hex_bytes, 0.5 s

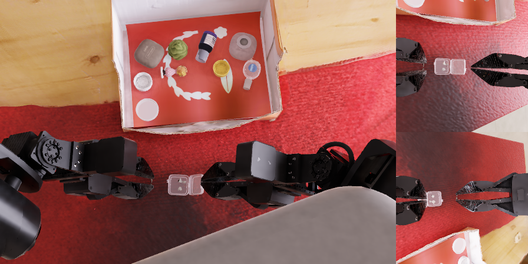R 15 838 129, -69 72 8, 11 -1 99, 0. L -87 862 134, 57 82 -2, -3 0 -100, 11. Camera 907, 0 97 25, 100 0 0

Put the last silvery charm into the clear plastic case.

6E781481183383E7C2FFF8997FC906800800800FFF
